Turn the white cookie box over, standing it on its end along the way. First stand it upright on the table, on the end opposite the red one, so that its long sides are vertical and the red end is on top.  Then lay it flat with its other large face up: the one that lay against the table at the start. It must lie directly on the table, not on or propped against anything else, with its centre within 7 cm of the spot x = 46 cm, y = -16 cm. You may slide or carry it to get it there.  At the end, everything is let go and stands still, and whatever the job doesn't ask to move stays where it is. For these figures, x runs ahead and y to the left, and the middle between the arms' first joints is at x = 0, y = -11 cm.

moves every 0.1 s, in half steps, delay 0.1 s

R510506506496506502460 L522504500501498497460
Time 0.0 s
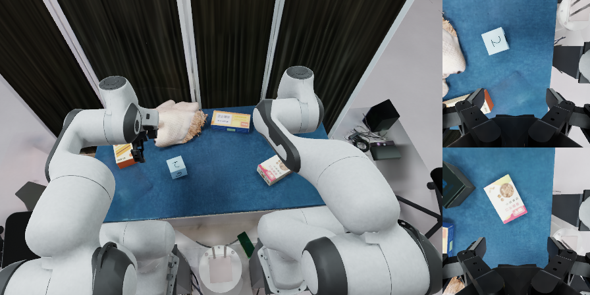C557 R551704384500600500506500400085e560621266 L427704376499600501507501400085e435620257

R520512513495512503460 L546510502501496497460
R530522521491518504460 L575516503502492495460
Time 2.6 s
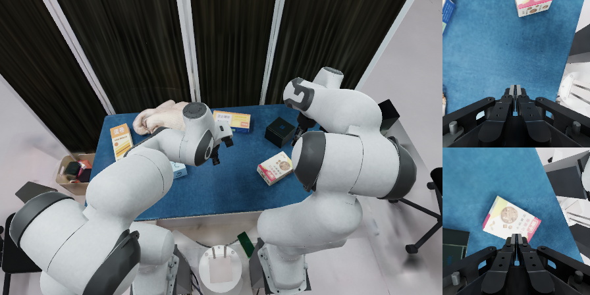C557 R575730400478595477453469417001e561613312 L495725379515598511532506405001e438614275

R520546523490524507499 L587546504496488488499
R523550524488528508499 L597552503496486488499
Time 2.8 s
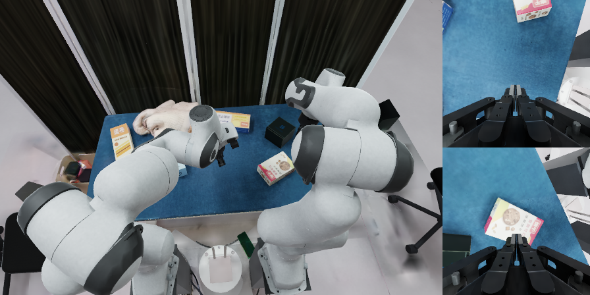C557 R576732401476594476450467420001e562613316 L500727379516598512534506406001e439613279

R519542520489522505499 L580544501496490488499
R521546521489522505499 L582550500495490489499
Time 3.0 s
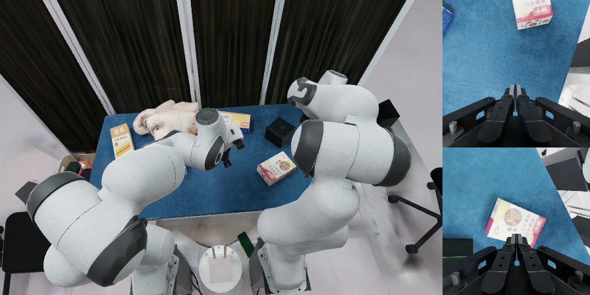C557 R577735401474593475447465423001e562614319 L504729380517598513535506407001e440613283

R518548522489524505499 L584552503496488488499
R520552522487528506499 L591558504496486488499
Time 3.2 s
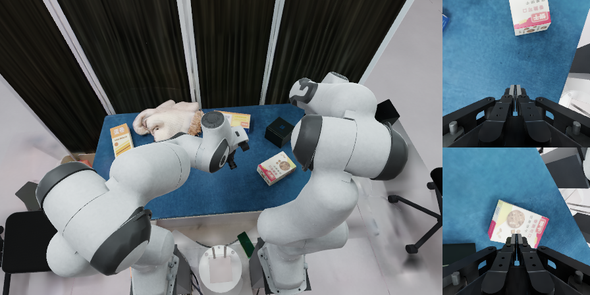C557 R579738402471592474444462427001e563615323 L510733380520597513538505408001e442613288

R516542519490522503499 L572550502496490491499
R518546518488522504499 L572556505496492491499
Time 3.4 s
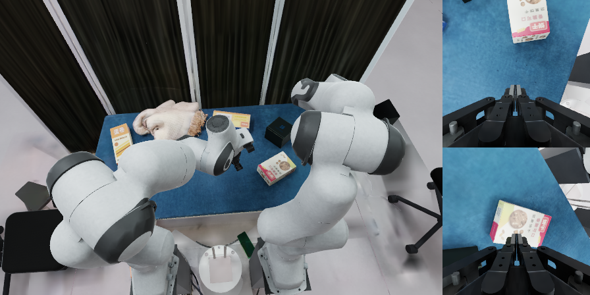C557 R580741403468591473440459431001e564616327 L516736379522597514541504409001e444613293

R516548519489524505499 L570560510498490492499
R517552521487528506499 L578568513498488492499
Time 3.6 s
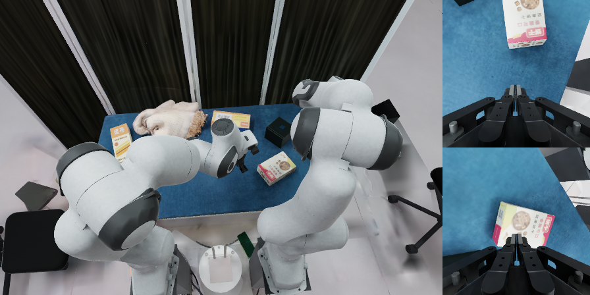C557 R581744404466590473438457434001e565617331 L520739379523596515542503410001e445613299

R517544516489522505499 L564558508496492493499
R517546516489522505499 L564562508496492491499
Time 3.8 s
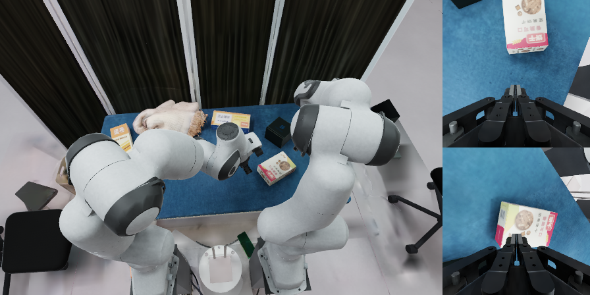C557 R582747405463589473435455439001e566619334 L525743379524596516545503411001e447614306

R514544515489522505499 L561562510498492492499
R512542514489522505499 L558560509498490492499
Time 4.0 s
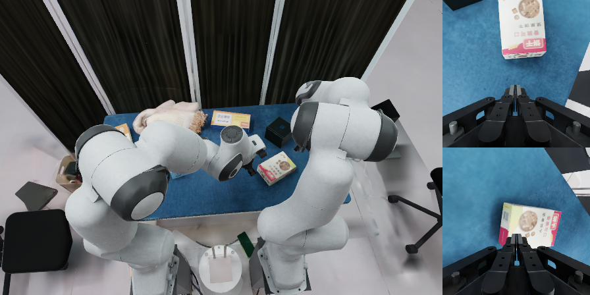C557 R583750406461588473433453443001e566620337 L529746380525595517546503411001e448616312

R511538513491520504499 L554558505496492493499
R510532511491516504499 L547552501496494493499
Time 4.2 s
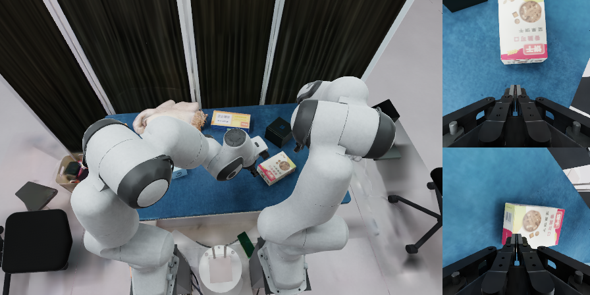C557 R583753406459587473431451446001e567622340 L532750380526595517548502412001e449618318

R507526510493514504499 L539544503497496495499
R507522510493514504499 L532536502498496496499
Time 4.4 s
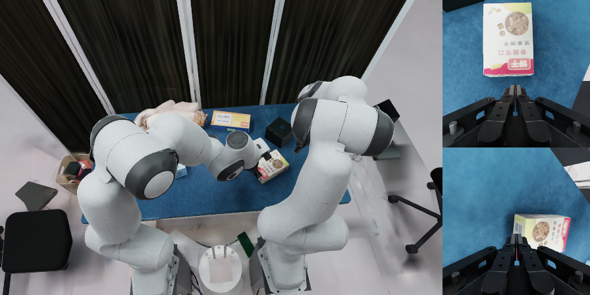C557 R584755406458587473430450449001e568623342 L535753380527595517549501413001e451619321

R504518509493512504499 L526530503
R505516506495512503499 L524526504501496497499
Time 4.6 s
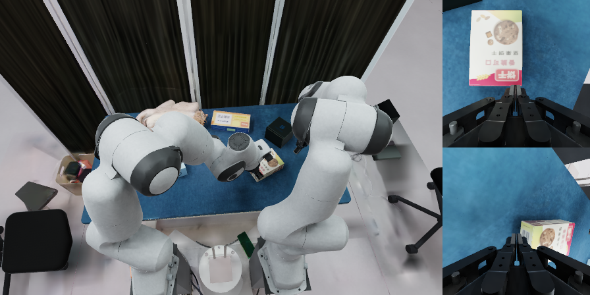C557 R584756407457586473429449451001e568624343 L536755380528595517550501413001e453620323

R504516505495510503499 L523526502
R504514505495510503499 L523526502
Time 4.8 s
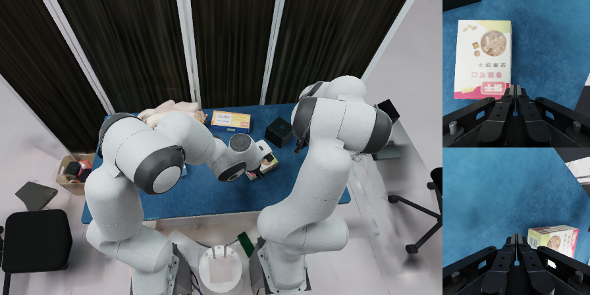C557 R585757407457586473429449452001e568624344 L537756381528594517550501414001e454621324

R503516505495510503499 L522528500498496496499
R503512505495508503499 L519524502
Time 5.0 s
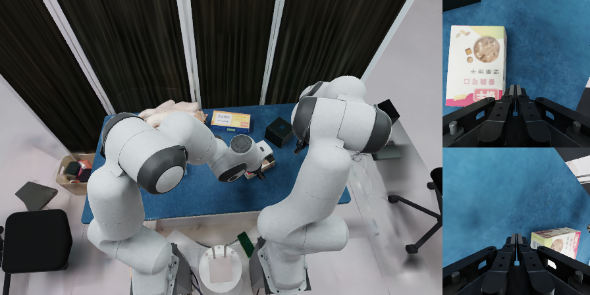C557 R585758407456586473428449453001e569625345 L538757380528594518551501414001e455622325

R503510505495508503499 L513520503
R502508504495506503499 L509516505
